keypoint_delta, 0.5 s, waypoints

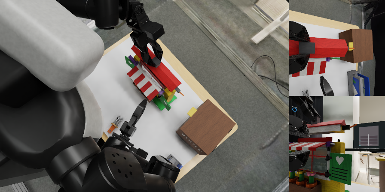R 2 953 215, 52 -3 86, 3 100 2, 29. L 48 845 360, 37 82 -44, -76 -1 -65, 25. Camera 1142, 0 97 25, 100 0 0

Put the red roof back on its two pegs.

R500500500500496500500505500 L499503490516500515479500482
